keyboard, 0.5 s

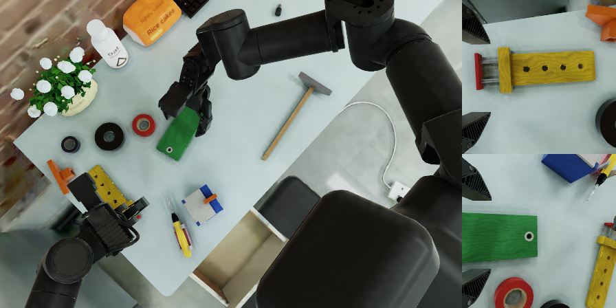R -135 955 239, -26 86 -43, -86 0 52, 88. L -269 948 0, -11 99 13, 79 1 61, 88. Camera 998, 0 99 17, 100 0 0

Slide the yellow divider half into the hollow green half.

L> a16 f4 w7 i2 q2 j1
